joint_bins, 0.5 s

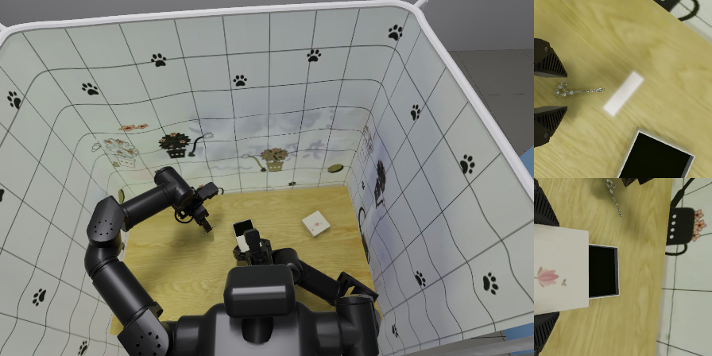R joints -18 -24 52 -126 -79 43 -76, 381 33 61, 64 23 -73, 28 -96 -5, 89. L joints -107 43 -115 -92 91 69 -8, 467 217 68, 4 -4 -100, -77 -64 0, 34. Camera -106 -13 1285, 55 -3 -84, -4 -100 0

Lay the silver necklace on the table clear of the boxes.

117 136 121 153 138 127 155 186 122 147 122 105 104 117 112 153
